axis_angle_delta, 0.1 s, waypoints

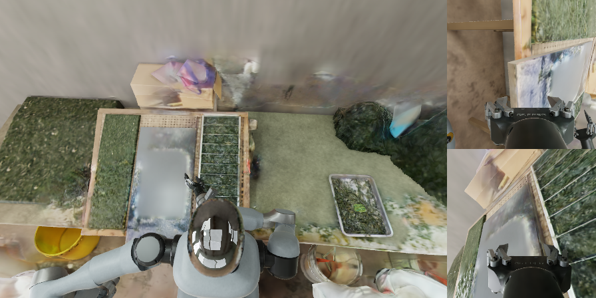R 453 184 180, 83 45 -33, 12 -72 -68, 75. L 91 453 32, 87 -27 -41, 43 2 90, 86. Camera -128 -16 1388, 54 2 -84, 5 -100 1

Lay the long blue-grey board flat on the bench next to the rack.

right position: 0.1 0.1 -0.1; rotation: 0.92 0.19 0.35 0.1; gripper: 7.7
left position: 0.4 -0.2 -0.6; rotation: 0.28 0.57 -0.77 0.2; gripper: 8.7
